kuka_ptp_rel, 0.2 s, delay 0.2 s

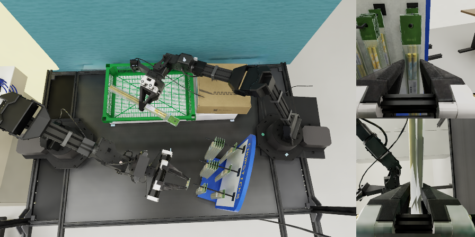R joints -22 40 -26 83 85 -12, 73 119 232, -85 51 -13, 10 -7 -99, 9. L joints -25 3 33 -11 -36 10, -197 -21 280, -33 -95 0, -95 33 -1, 21. Camera -251 1 1032, 33 -1 -95, -4 -100 0

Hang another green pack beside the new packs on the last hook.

R: GRIP(4.8)
L: PTP_REL {A1 0.10, A2 1.13, A3 -0.88, A4 0.22, A5 -0.23, A6 -0.20}
L: GRIP(0.0)
